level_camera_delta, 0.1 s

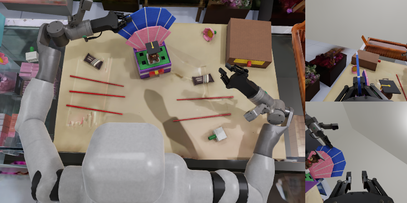R 235 806 373, -77 -42 47, 57 -79 24, 22. L -88 806 574, 97 -1 26, 26 -19 -95, 5. Camera 1040, -1 95 31, 100 1 0

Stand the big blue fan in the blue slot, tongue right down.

R500500500500500500501 L500511498500500500495
